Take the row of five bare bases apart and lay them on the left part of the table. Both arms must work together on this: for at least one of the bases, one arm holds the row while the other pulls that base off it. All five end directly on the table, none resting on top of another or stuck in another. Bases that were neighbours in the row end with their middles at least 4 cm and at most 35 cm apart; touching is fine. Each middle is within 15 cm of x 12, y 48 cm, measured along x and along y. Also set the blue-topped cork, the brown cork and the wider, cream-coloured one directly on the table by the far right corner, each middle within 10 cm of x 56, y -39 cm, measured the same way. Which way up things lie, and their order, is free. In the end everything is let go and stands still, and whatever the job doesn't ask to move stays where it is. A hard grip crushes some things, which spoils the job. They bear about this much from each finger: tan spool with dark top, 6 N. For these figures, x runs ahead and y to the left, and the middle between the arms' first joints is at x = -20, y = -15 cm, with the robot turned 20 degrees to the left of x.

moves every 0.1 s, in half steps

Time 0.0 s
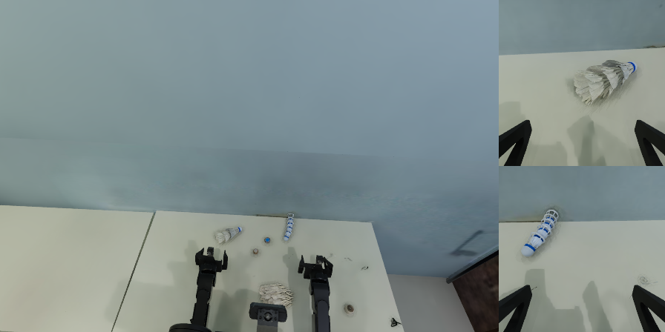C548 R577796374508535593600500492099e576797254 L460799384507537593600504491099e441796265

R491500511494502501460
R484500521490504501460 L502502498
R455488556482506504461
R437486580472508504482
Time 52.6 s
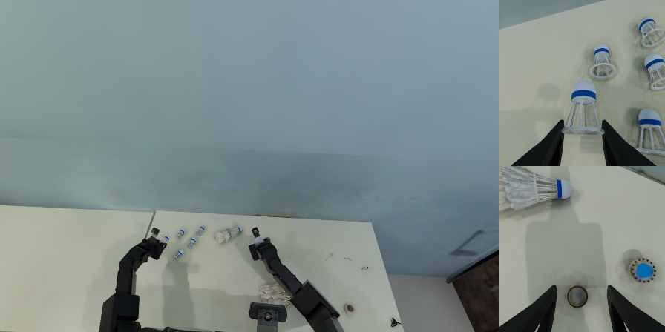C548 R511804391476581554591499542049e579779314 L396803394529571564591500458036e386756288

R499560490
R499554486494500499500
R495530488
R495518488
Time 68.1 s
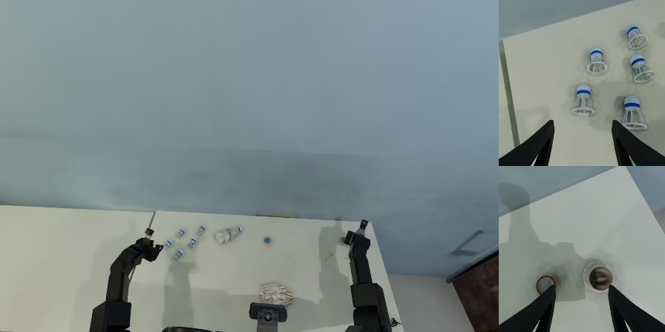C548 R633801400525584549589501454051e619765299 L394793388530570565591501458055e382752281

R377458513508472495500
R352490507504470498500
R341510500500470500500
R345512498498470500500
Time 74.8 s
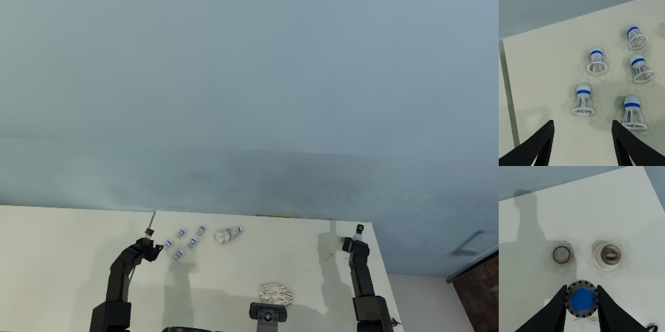C548 R632802392521582553593500463028e622768289 L394793388530570565591501458055e382752281

R647502481500526500500
R635508486502524500500
R596526492502518500500
R562542495500512500500
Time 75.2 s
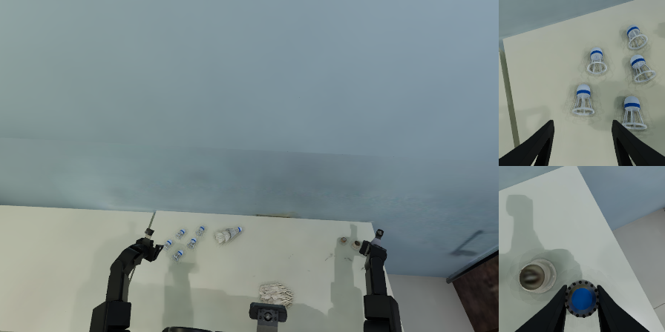C548 R652806389528582550588499452028e626764288 L394793388530570565591501458055e382752281

R530540495500506502500
R512526503500504504500e487510509
R501504508e489508509
R501492510504504504500
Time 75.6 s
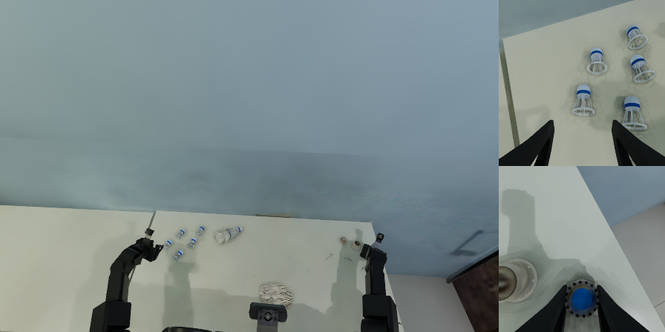C548 R655814388528583548587499451028e624766289 L394793388530570565591501458055e382752281

R507486507
R507486507
R507486507
R507486507
R505486508
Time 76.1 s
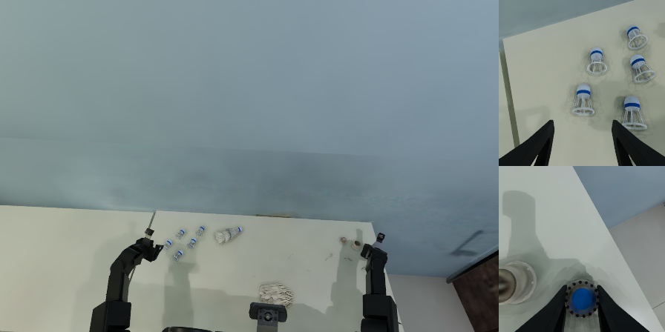C548 R655813388529583549587499450028e624766289 L394793388530570565591501458055e382752281

R503490506
R500496502
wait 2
R500502502
R500506500
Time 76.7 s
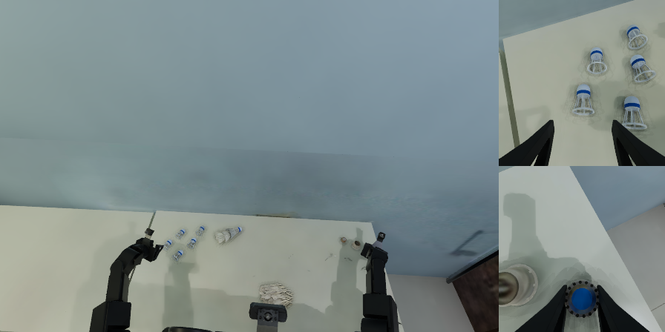C548 R656812389529582549587500450028e624766290 L394793388530570565591501458055e382752281

R500508500
R498508500
R498508500500500500518
R498506500500500500518
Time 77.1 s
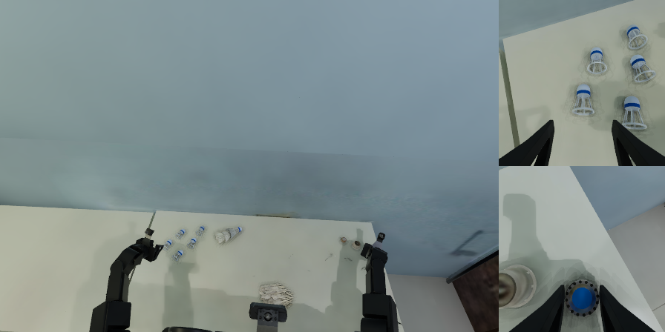C548 R656813389529582549586500450039e624766290 L394793388530570565591501458055e382752281

R498488498500500500512
R500472498
R500432498
R499400494
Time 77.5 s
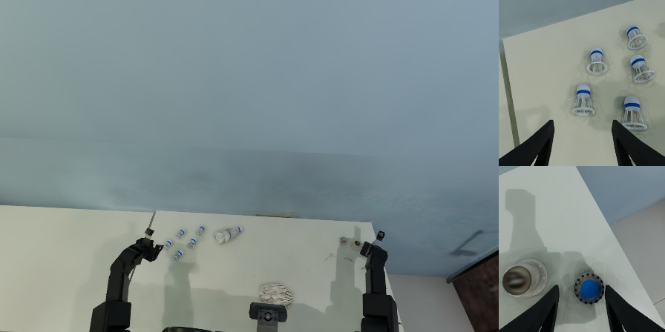C548 R653807388527584547586501450045e625765289 L394793388530570565591501458055e382752281

R501396484505498493500
R492416473503498494500
R483460469
R483492469
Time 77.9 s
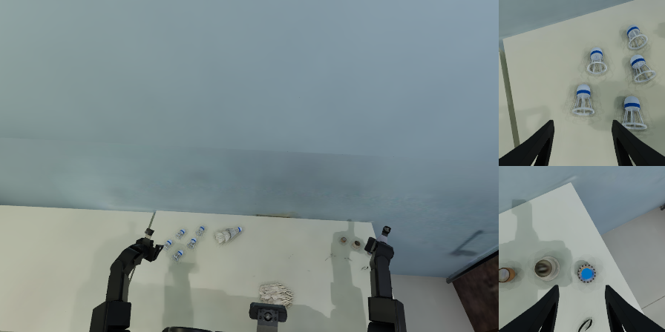C548 R651793385528582550587501450045e628763285 L394793388530570565591501458055e382752281

R492504479
R503502486
R507498491
R507500491
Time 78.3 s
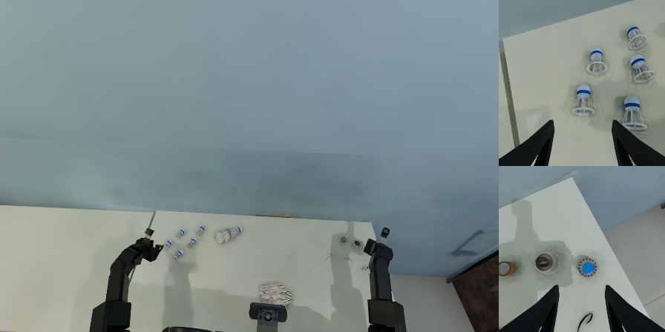C548 R650793384527582550587501450045e628764283 L394793388530570565591501458055e382752281

R505502492
R505502492
R505502492
R504504496
hold
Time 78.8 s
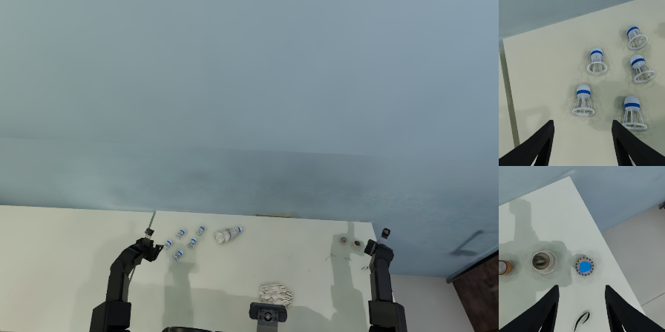C548 R651793383528582549587500450045e628764283 L394793388530570565591501458055e382752281

hold
hold
hold
hold
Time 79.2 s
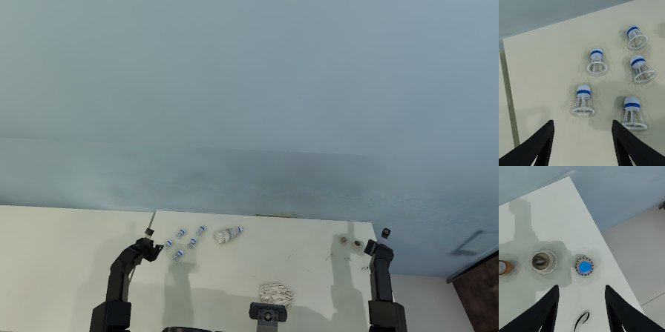C548 R651793383528582549587500450045e628764283 L394793388530570565591501458055e382752281

hold
hold
hold
hold
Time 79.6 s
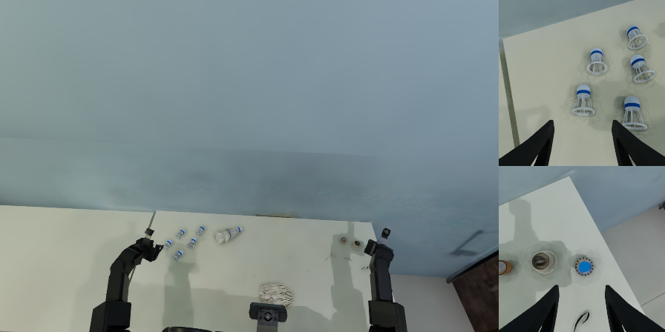C548 R651793383528582549587500450045e628764283 L394793388530570565591501458055e382752281

hold
hold
hold
hold
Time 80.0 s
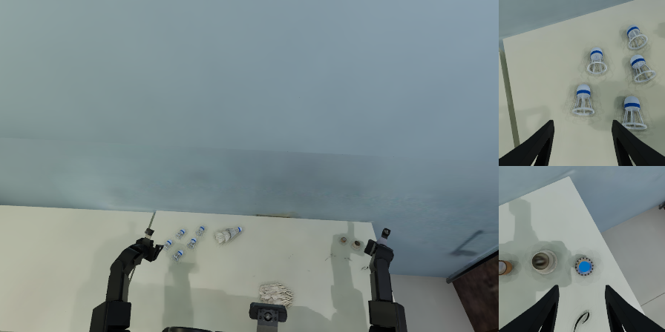C548 R651793383528582549587500450045e628764283 L394793388530570565591501458055e382752281

done
